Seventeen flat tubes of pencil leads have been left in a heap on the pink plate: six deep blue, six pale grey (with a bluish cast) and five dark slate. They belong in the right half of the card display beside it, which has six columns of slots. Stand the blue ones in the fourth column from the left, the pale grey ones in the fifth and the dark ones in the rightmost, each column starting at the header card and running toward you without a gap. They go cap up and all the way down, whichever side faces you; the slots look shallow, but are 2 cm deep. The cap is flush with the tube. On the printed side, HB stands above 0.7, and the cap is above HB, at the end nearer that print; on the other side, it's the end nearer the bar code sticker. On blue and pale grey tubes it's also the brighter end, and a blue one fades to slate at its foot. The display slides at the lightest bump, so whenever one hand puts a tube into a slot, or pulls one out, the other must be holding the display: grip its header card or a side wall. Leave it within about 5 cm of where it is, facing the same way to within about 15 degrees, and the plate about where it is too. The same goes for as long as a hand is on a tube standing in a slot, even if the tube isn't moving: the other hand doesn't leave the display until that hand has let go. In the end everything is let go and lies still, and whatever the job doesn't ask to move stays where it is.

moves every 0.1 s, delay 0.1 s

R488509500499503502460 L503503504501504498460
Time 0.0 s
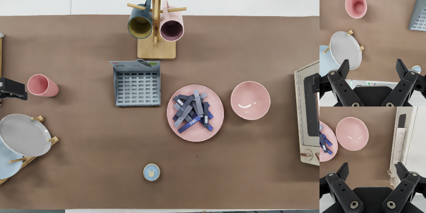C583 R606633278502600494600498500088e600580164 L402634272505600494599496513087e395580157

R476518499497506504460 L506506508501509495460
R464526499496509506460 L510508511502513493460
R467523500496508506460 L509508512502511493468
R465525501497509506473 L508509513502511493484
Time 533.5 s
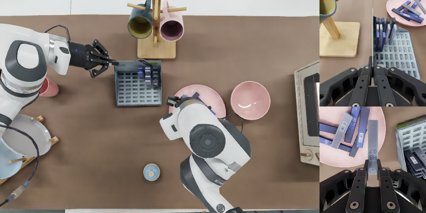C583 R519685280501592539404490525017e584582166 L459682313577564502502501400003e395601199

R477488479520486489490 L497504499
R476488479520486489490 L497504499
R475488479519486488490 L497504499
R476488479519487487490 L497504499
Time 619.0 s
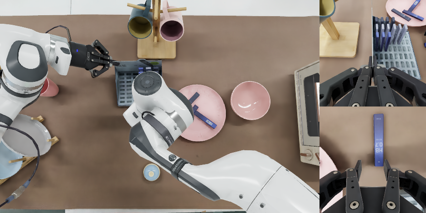C583 R492709262503597478401505509045e571605196 L460682313577564502502500400003e395601199

R490514503496498505500 L495503500
R489512503496498505500 L495503500
R489511504497498505500 L495503500
R489509504497498506500 L495503500
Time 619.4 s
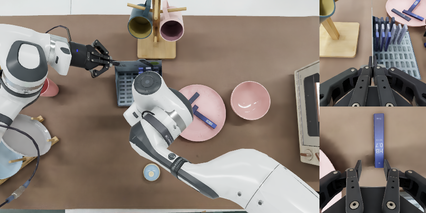C583 R492711262503597477401505509045e571605197 L460682313577564502502500400003e395601199

R489508505497498506500 L495503500
R489508505497498506500 L495503500
R489508505497498506500 L495503500
R490508505497499505500 L495503500
R492507504498499503500 L495503500
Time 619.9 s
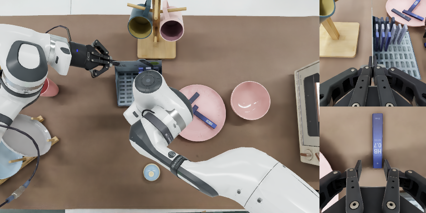C583 R491712262501597476400503508045e571606197 L460682313577564502502500400003e395601199

R495504503 L495503500
R496501501 L495503500
R499499499 L495503500
R501499497 L495503500
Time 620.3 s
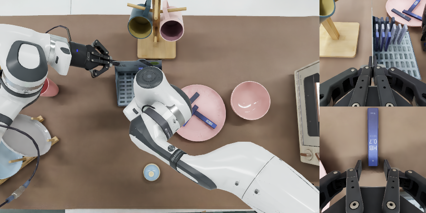C583 R489713264498597474400500507045e570609199 L460682313577564502502500400003e395601199

R502499497 L495503500
R503499498 L495503500
R503499498 L495503500
R503499498 L495503500
R503499498 L495503500
R503499498 L495503500
R503499498 L495503500
R503499498500500499460 L495503500
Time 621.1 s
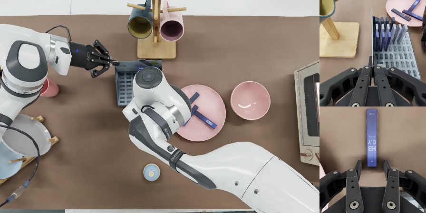C583 R488713263498597474400500507045e570609199 L460682313577564502502500400003e395601199

R503499498500500500460 L495503500
R502499499500500500460 L495503500
R502500499500500500471 L495503500
R502501499500500500483 L495503500
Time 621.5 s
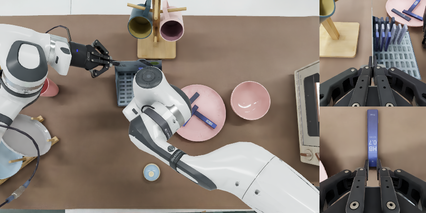C583 R489713263499597474400500507018e570609199 L460682313577564502502500400003e395601199

R502501499500500500483 L495503500
R502501499500500500483 L495503500
R502501499 L495503500
R502501499 L495503500
L495503500
L495503500
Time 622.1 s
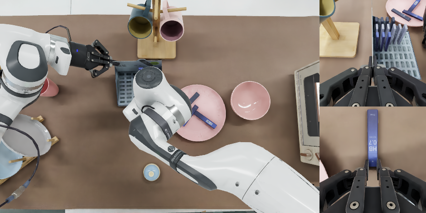C583 R489713263499597474400500507018e570608199 L460682313577564502502500400003e395601199

R500491500 L495503500
R500481500 L495503500
R499465500504499500490 L495503500
R498451500507498500490 L495503500
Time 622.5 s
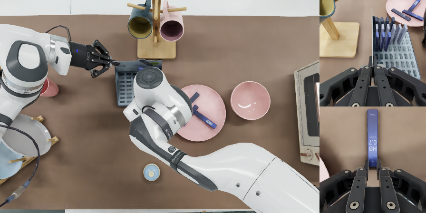C583 R489712263499597474400501507018e571607198 L460682313577564502502500400003e395601199

R498450499514495499490 L495503500
R498455497520493497490 L495503500
R499465498525491496490 L495503500
R500473498527491494490 L495503500
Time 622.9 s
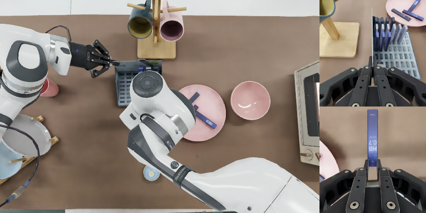C583 R488699263499599485400499503018e573600192 L460682313577564502502500400003e395601199

R500478499528492494490 L495503500
R500479501529493494490 L495503500
R499478503529493494490 L495503500
R499476504529493493490 L495503500
